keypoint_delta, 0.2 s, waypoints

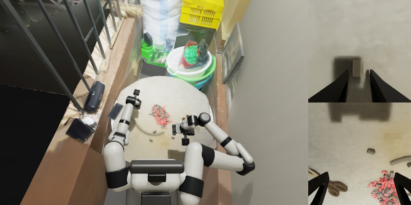R 205 1086 419, -3 100 -2, -100 -3 0, 89. L -115 1210 707, 7 91 41, 97 2 -22, 29. Camera 1242, 2 86 52, 100 -3 0

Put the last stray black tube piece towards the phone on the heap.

L498500503494500503503500501
